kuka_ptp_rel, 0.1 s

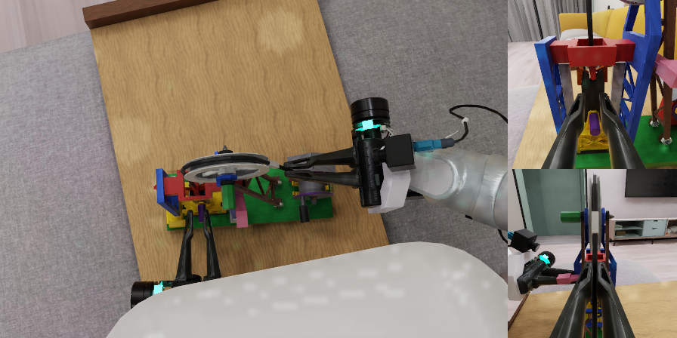R joints -68 -41 107 18 49 26 -60, 270 -50 193, 12 98 15, 99 -12 0, 3. L joints 3 17 -40 -2 -15 30 -21, 246 69 119, 99 -17 0, -17 -99 0, 13. Camera 163 17 781, 19 -4 -98, -20 -98 0

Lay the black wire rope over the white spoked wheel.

R: PTP_REL {A1 -0.01, A2 0.03, A3 -0.01, A4 0.11, A5 -0.03, A6 0.00, A7 -0.03}
R: GRIP(0.0)
L: GRIP(12.3)
